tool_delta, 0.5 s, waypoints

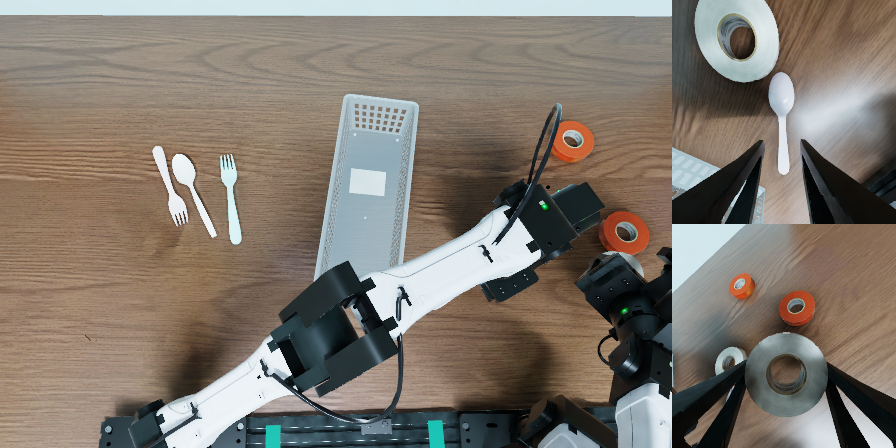R 403 695 166, 27 71 65, 73 28 -62, 73. L 225 737 184, 6 100 2, 48 -1 -88, 38. Camera 792, 0 94 34, 100 0 0

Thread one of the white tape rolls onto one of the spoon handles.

R500500500500500500476 L505499544500499497499
